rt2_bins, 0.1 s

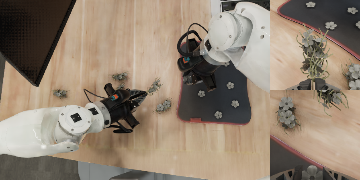R 335 -237 96, -14 40 -91, 95 32 -1, 18. L 293 -99 73, 43 -63 -64, -82 -57 0, 3. Camera 120 -205 842, 24 16 -96, -1 -99 -17

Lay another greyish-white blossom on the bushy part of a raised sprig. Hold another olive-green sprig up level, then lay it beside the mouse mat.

0 128 132 129 129 127 130 255 128 128 128 128 128 128 255
